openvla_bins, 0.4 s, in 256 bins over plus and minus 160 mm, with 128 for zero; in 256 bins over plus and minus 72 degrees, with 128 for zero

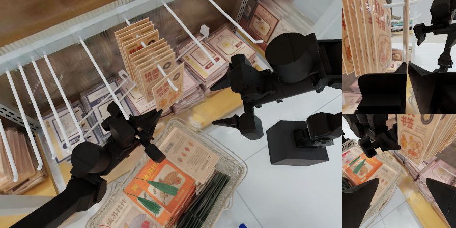R 107 -22 476, -76 25 60, 2 -91 41, 86. L -33 -5 509, 72 -68 17, 69 66 -31, 1. Camera 680, -1 -40 -92

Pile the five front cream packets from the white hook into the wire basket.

128 128 128 128 128 128 255 145 150 106 127 128 128 0
